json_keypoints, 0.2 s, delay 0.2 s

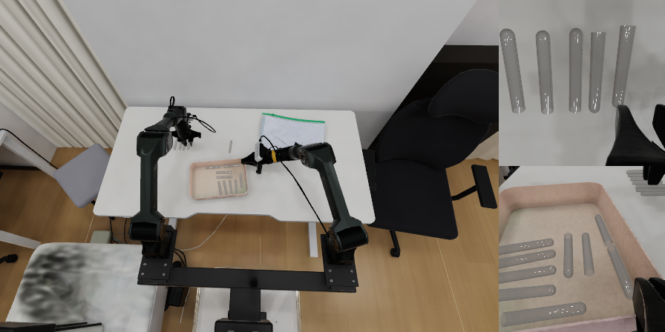R 392 35 54, -2 94 -35, 100 1 -1, 4. L 484 309 47, -2 1 -100, 1 -100 -1, 20. Camera -187 -24 1106, 47 3 -88, 4 -100 -1
{"right": {"points": [393.9, -77.6, 95.8, 379.9, 34.6, 53.8, 403.7, 34.9, 53.5]}, "left": {"points": [486.8, 307.1, 166.6, 484.5, 288.6, 46.4, 484.3, 328.5, 46.9]}}

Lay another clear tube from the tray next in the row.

{"right": {"points": [391.6, -78.4, 90.9, 378.1, 32.7, 46.0, 401.4, 32.9, 45.6]}, "left": {"points": [437.5, 262.7, 186.5, 438.1, 244.2, 66.3, 435.6, 282.9, 66.6]}}
